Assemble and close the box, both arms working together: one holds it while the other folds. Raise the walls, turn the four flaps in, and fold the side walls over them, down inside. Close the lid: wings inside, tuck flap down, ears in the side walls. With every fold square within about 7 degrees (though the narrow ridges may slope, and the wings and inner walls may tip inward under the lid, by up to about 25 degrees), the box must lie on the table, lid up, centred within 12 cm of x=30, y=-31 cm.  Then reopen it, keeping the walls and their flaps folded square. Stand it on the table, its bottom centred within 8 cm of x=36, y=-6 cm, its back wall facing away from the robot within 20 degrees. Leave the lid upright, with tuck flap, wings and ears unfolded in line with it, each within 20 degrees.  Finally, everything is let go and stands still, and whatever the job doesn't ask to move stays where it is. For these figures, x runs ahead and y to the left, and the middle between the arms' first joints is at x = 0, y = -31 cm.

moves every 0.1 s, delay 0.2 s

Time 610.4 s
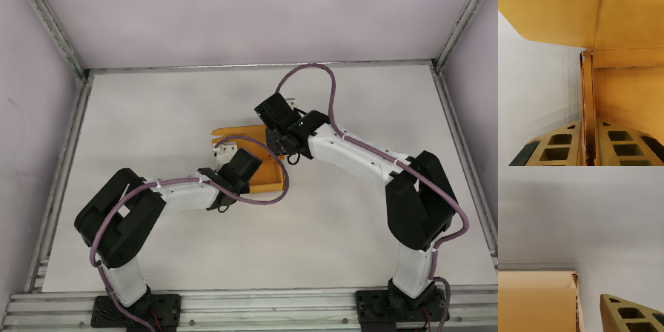C561 R514708382496585553599497512020 L476730370494578563599500510007

R493481498503476506495
R494481499503476505500
R494481499503476505500
R494481498503475505500
R495482497503475505500
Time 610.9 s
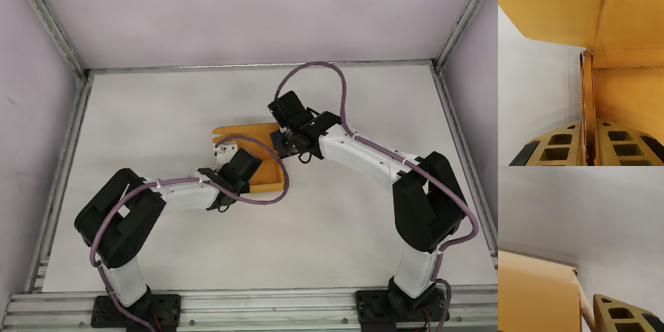C561 R515709382485586549594497534012 L476730370494577563599499510007

R495483496502475504500
R496484494501475504500
R496485492500474503500
R496486490499474503500
R497487488498474503500
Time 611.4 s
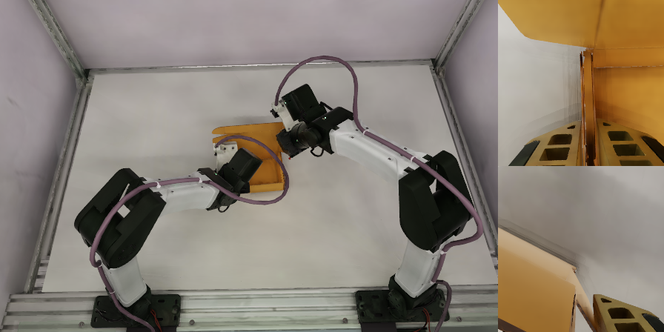C561 R516709383473586543582497557012 L476730370494577563599499510007

R494487488498480504500
R491485489499485505500
R489484490499490505500
R489484491499492505500
R490484492499494505500
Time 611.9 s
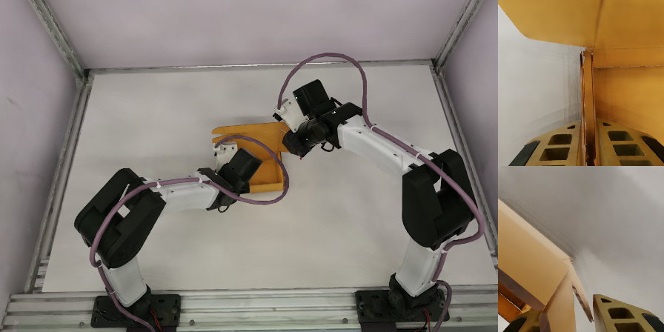C561 R518710382467587537570496571012 L476730370494577563599499510007

R490484493499495505500
R491485494499496505500
R494488495500497504500
R496491496500498503500
R498493498
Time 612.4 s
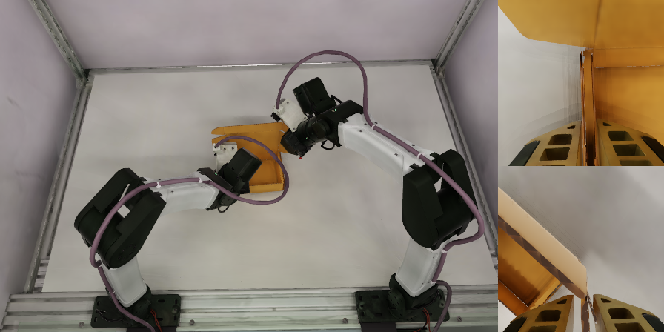C561 R517708381464587534567499575012 L476730370494578563599500510007

R499496499
hold
hold
hold
R500499503501496501500
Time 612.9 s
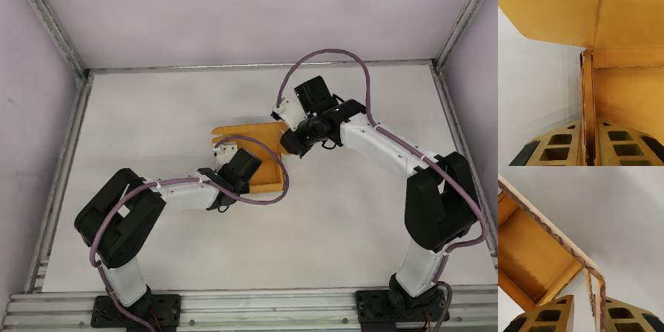C561 R516706380461586533565501576012 L476730370494578563599500510007

R499498504502490502500
R498498505502486501500
R499501505501485501500
R498505503500483499500
R499513500497481498500
R501519499496480497500
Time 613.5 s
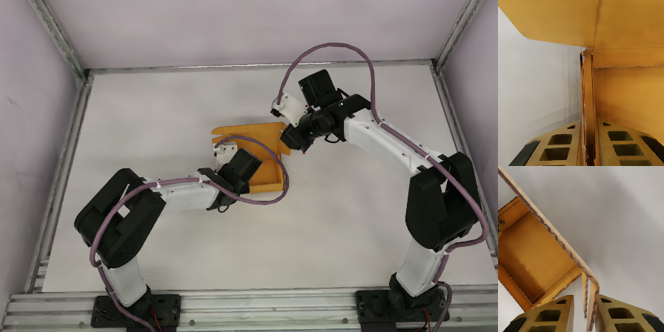C561 R515701382455583532556498583012 L476730370494578563599500510007

R503524499494480497500
R504526497493479497500
R503525497493478497500
R503524496494478497500
R503523494493478497500
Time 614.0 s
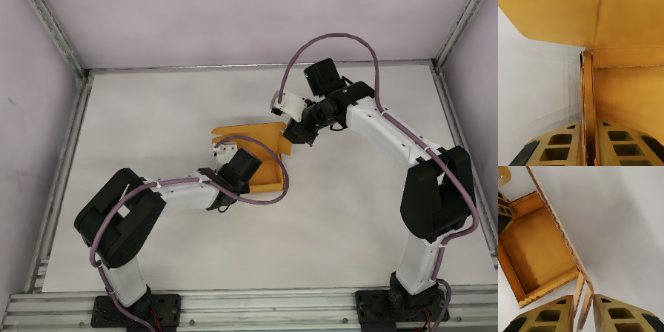C561 R515700383449583523535496594012 L476730370494578563599500510007

R504523494493479498500
R504523495493479498500
R504525494492480498500
R504525493491480497500
R503525494491482498500
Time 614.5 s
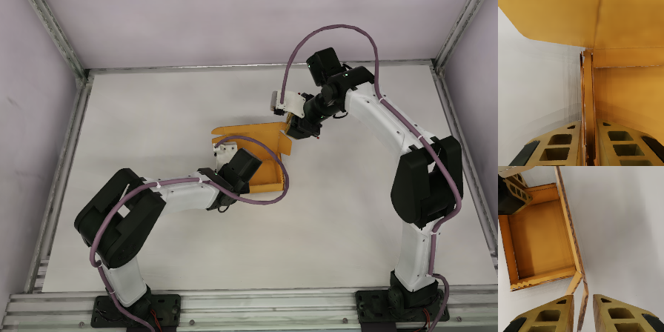C561 R515699385446583511510493599012 L476730370494578563599500510007

R503525495491484498500
R503525496491488498500
R503524498492491498500
R502524497491494498500
R503524496491496499500
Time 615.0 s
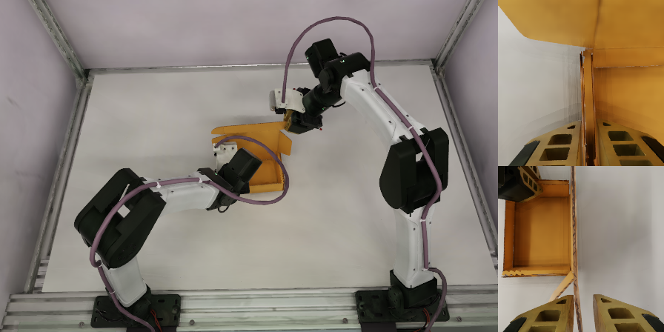C561 R514699387446584503491491599012 L476730370494578563599500510007

R503525495490498499500
R504526494490499499500
R503526495490500498500
R503526495490500498500
R503526495490501498500
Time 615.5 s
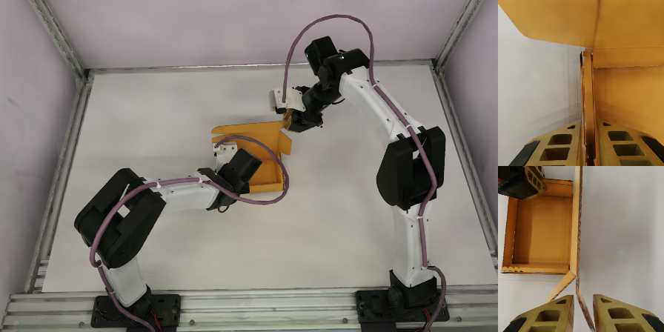C561 R514698387446584501486490599012 L476730370494578563599500510007

R503523496491501499500
R503515497494501499500
R501507497497500500500
R500503497
R500502497
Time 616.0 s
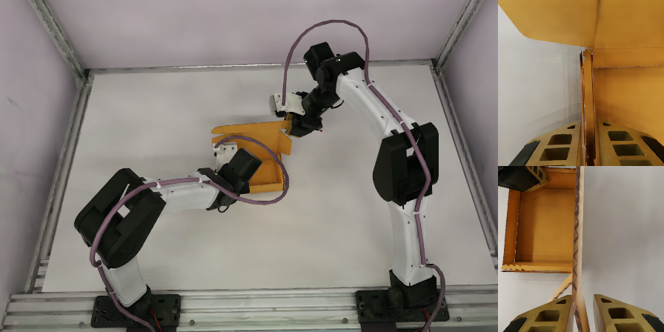C561 R515704387447585495487497599012 L476730370494578563599500510007

R500503497
R500503497
R500501498
hold
R499498501
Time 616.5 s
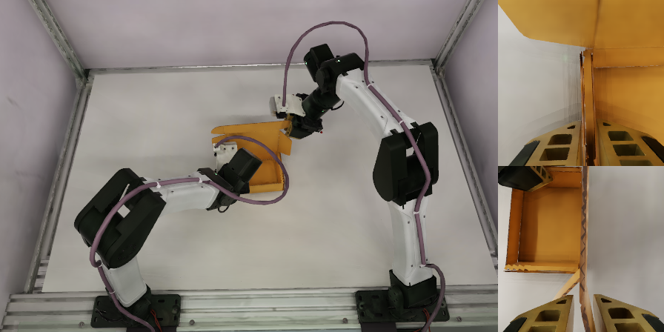C561 R515705386447584493487499599012 L476730370494578563599500510007

R499498501
hold
R499498501
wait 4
R500497500500503500500
R500495500499506500500
R500495500499507500495
R501495500499507500495
R501493501501506500495
R500491503503505500500
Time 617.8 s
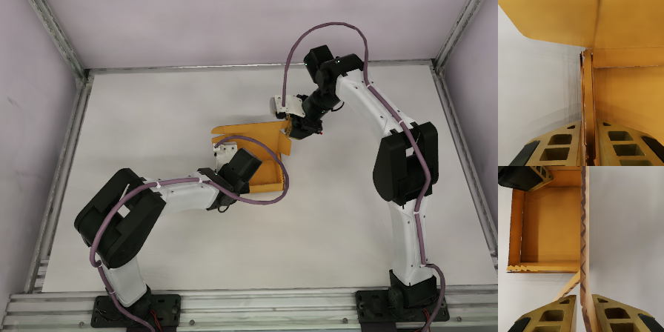C561 R516706385447585492489502599006 L476730370494578563599500510007

R500489504504503501500
R500488505505503501500
R500488505505502501500
R500489504504501500500
R501494503
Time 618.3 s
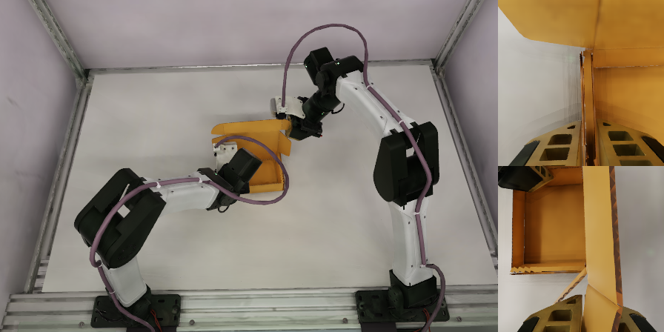C561 R516706385447585493493504600000 L476730370494578563599500510007

R501499502
R501499502
R501499502
R500499502
R500498501
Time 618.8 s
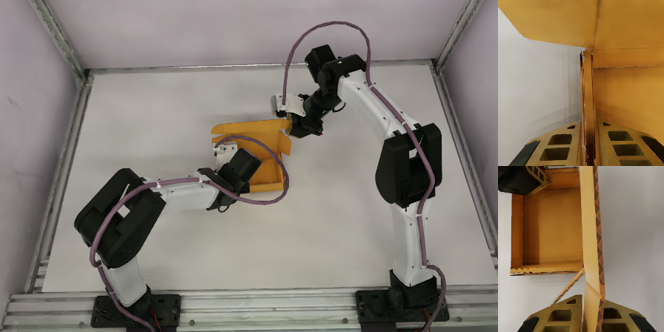C561 R516705385447585495494502600000 L476730370494577563599499510007

R500498501
R499498501
R499498501
hold
hold
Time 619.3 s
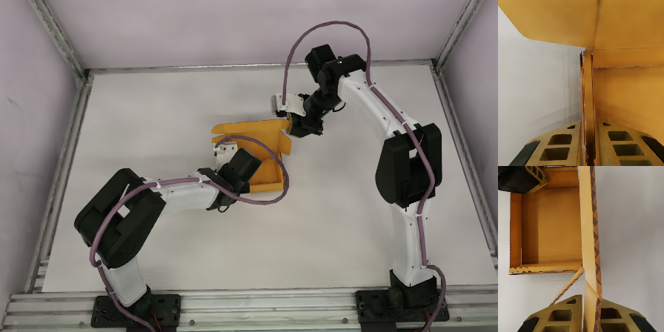C561 R516705386447585495494502600000 L476730370494577563599499510007

hold
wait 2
R500501499500500500512
R500501500500500501512
R500501499500500500509
hold
